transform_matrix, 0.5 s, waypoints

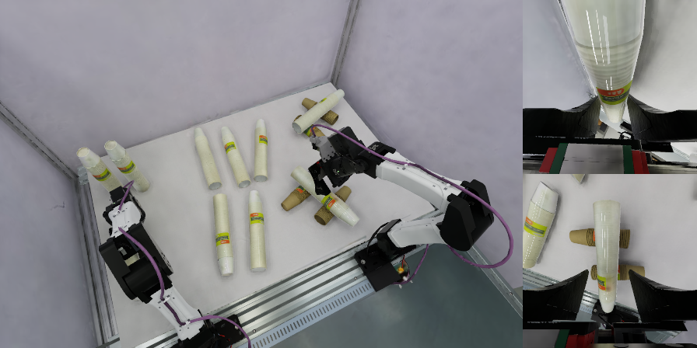R 256 -213 125, 43 26 -86, 30 -95 -13, 81. L 320 445 33, -6 45 -89, 4 -89 -46, 48. Camera -98 181 1002, 47 -22 -86, -43 -90 0
right matrix: 0.849 0.299 0.435 0.256 0.201 -0.945 0.257 -0.213 0.488 -0.131 -0.863 0.125; gripper: 0.081
left matrix: 0.997 0.044 -0.056 0.320 0.064 -0.888 0.455 0.445 -0.030 -0.457 -0.889 0.033; gripper: 0.048

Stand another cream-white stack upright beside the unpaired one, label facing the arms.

right matrix: 0.849 0.300 0.434 0.256 0.202 -0.945 0.258 -0.213 0.488 -0.131 -0.863 0.125; gripper: 0.080
left matrix: 0.801 0.178 0.571 0.407 0.073 -0.977 0.203 0.435 0.594 -0.121 -0.796 0.149; gripper: 0.032
